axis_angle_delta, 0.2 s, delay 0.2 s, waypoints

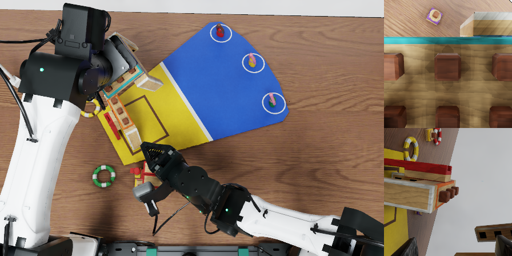R 230 116 177, 64 72 -28, 13 26 96, 49. L 372 193 302, 57 -4 -82, 49 -79 37, 77. Camera 15 40 893, 36 -3 -93, 0 -100 3

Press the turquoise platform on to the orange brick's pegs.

right position: -0.2 -0.1 0.0; rotation: -0.56 -0.80 -0.23 1.9; gripper: 4.9
left position: -1.7 -2.2 -10.0; rotation: 0.52 0.84 -0.16 20.3; gripper: 3.6
